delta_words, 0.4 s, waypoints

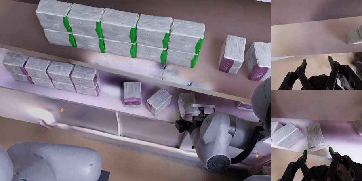R 235 1006 441, -3 68 73, 100 0 4, 88. L -493 642 585, 10 88 47, 98 -1 -20, 88. Camera 1046, 0 87 50, 100 0 0

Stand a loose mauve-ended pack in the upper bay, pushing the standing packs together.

R left 2 down 4 away 20 ccw 1 close 40
